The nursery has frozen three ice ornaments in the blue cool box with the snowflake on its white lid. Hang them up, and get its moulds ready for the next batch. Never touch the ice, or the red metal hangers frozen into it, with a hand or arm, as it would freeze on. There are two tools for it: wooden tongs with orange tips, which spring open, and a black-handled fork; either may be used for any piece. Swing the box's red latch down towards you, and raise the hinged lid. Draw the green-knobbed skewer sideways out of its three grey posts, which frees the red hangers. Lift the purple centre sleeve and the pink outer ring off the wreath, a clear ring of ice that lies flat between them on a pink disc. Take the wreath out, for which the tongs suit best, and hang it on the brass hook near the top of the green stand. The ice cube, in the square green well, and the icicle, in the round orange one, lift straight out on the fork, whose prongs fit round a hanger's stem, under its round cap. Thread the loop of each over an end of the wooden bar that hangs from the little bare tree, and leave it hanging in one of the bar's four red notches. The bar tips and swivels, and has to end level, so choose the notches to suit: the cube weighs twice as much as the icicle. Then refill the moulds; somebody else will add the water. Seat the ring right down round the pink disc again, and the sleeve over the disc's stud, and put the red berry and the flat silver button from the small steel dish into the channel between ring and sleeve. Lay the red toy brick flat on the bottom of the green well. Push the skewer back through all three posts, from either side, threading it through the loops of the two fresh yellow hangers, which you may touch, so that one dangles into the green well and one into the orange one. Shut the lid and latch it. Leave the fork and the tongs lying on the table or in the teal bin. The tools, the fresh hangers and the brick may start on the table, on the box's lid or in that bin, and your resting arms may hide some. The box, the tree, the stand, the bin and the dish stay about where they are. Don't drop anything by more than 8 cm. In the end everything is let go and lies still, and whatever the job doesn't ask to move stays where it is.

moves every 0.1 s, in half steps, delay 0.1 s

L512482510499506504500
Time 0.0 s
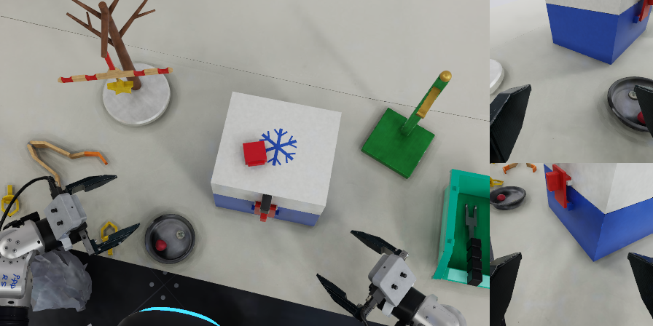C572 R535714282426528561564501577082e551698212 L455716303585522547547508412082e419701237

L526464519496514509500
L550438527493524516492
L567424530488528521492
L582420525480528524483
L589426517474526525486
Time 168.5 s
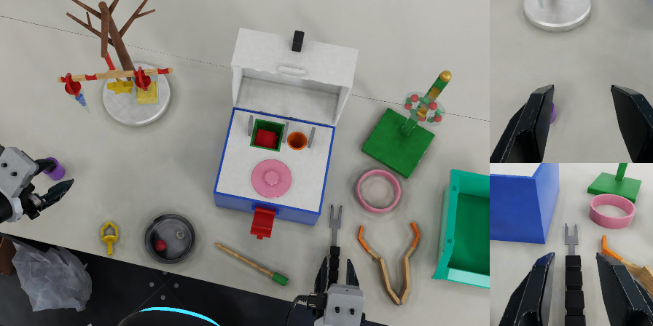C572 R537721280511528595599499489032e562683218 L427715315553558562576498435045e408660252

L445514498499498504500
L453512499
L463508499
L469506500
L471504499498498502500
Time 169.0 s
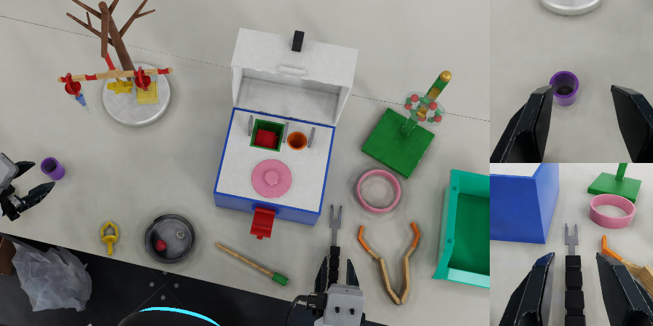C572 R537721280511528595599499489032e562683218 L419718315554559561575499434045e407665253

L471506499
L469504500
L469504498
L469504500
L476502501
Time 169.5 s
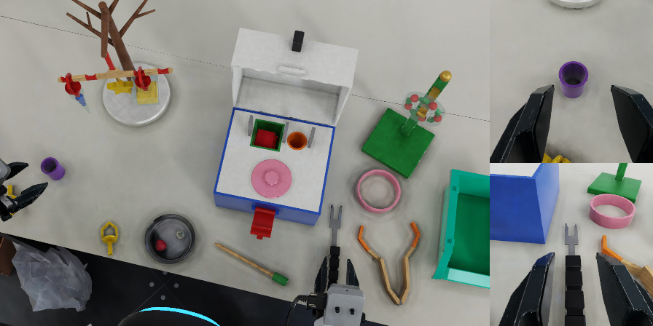C572 R537721280511528595599499489032e562683218 L416720315555559560575498434045e407668254

L482500499
L485498499
L487498498
L487498498
L487498498
L489498498
L492498500
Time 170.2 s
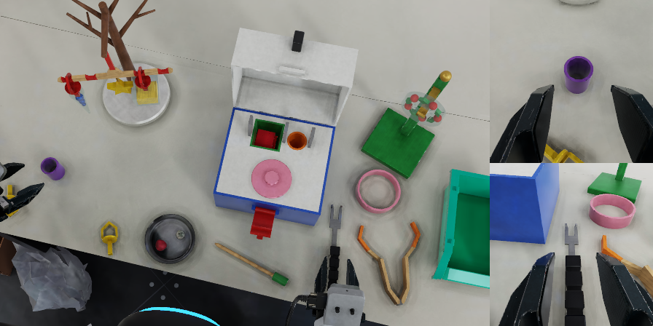C572 R537721280511528595599499489032e562683218 L415720314554559560575499434045e407668254

L494498501
L496498501
hold
hold
hold
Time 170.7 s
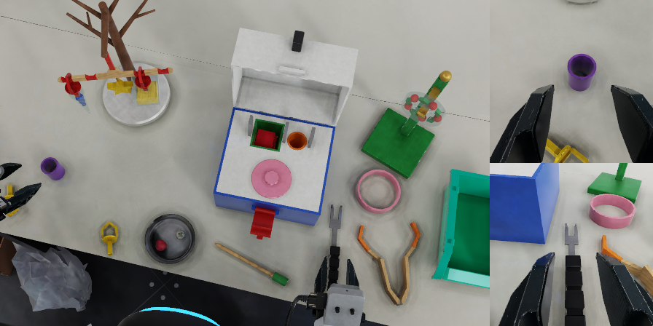C572 R537721280511528595599499489032e562683218 L414720314553560560576499435045e407668254

hold
L510510510500502500500
L520520521
L523528524
L518530517
L510522510
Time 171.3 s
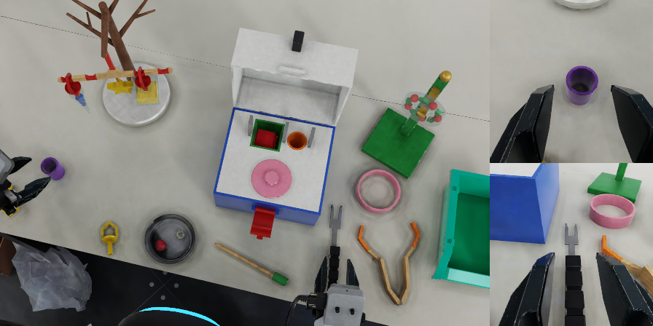C572 R537721280511528595599499489032e562683218 L417722318554558561575498434045e408671255

L508518509
L510518508
L512518508
L507512505
L507512505
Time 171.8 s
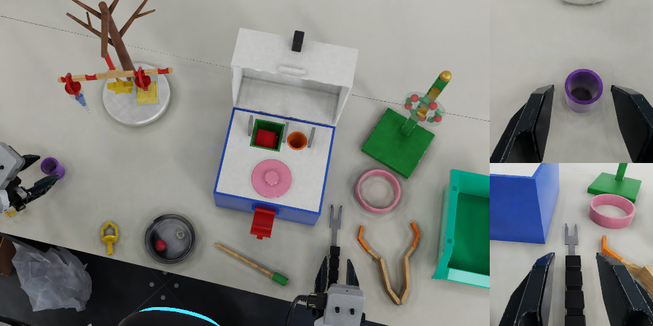C572 R537721280511528595599499489032e562683218 L419726320553559561576498435045e409675257

L509514506
L512516508
L507512507
L505508503
L504506501
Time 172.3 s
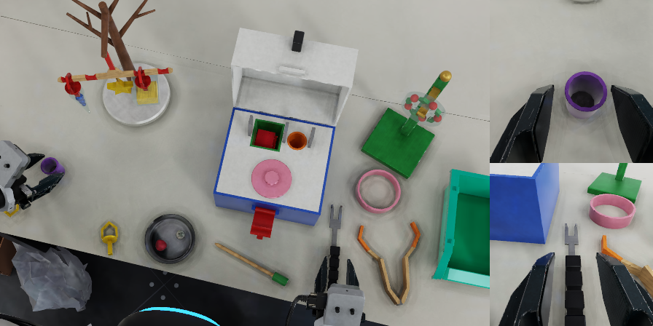C572 R537721280511528595599499489032e562683218 L420728321553559561576499435045e410677258

L506504501500504500460
L506504501500504500460
L506502501500504500469
L506502499500502500471
L504502499500502498471
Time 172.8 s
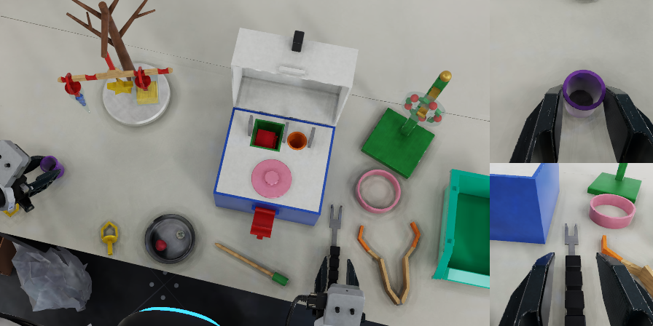C572 R537721280511528595599499489032e562683218 L420728322553559560575499434029e411677259

L504502499500502498471
hold
hold
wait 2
L500478500
L500456500
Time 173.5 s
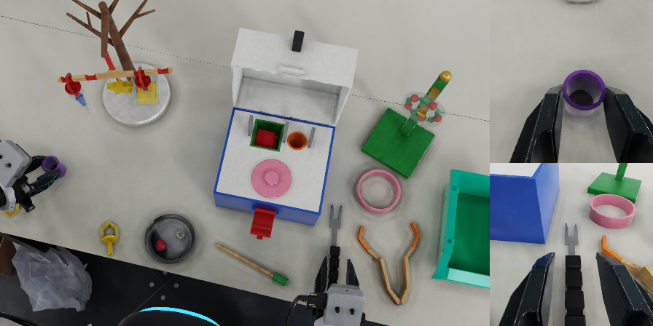C572 R537721280511528595599499489032e562683218 L420728321554559559575499433029e410676258

L525436501502504498490
L546424505503506493490
L568434503502508489490
L578446503504510489490
L582452503504510489490
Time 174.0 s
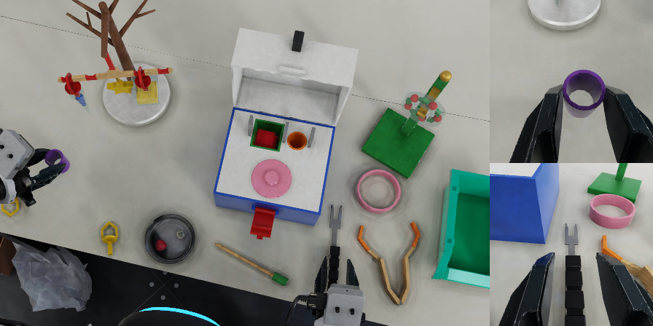C572 R537721280511528595599499489032e562683218 L429716320558559556571497429029e408667257

L554462504505508493490
L555466502503506493490
L564466502505506493490
L582460501505510493490
L555468502505506495490
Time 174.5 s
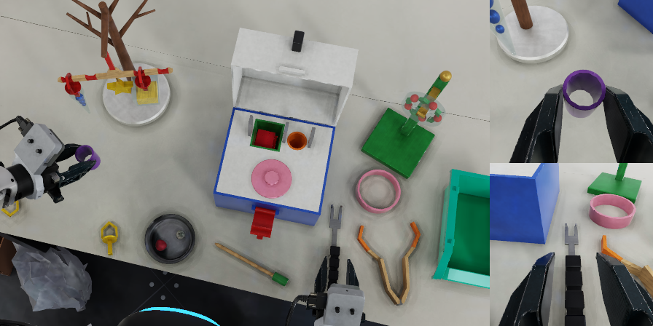C572 R537721280511528595599499489032e562683218 L441711320563557553566495425029e409664257

L557470499503506495490
L567470499503506495490
L583464498505510493490
L558474497503506493490
L558476495503506495490
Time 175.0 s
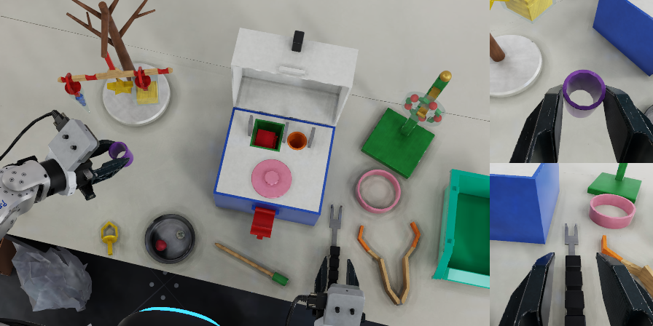C572 R537721280511528595599499489032e562683218 L456706319567555549562495421029e410664259

L571472497503506495490
L588468493505510495490
L558476495503506495490
L558478493504506497490
L568474493504506497490
